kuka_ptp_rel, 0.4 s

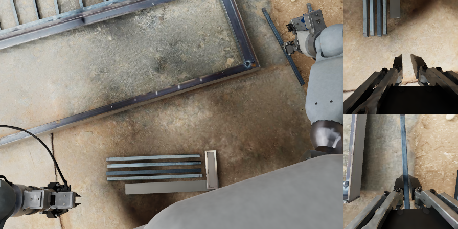R joints -50 78 62 61 -42 -36 -51, 479 -464 41, 41 5 -91, 9 -100 -1, 11. L joints 78 -30 -5 -93 17 -12 57, 198 296 79, -11 -41 -91, -96 27 0, 18. Camera 109 41 1181, 22 -7 -97, -30 -95 0

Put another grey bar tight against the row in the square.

R: PTP_REL {A1 -8.63, A2 0.71, A3 -6.15, A4 18.70, A5 -3.88, A6 -3.48, A7 -12.66}
R: GRIP(0.0)
L: GRIP(17.2)
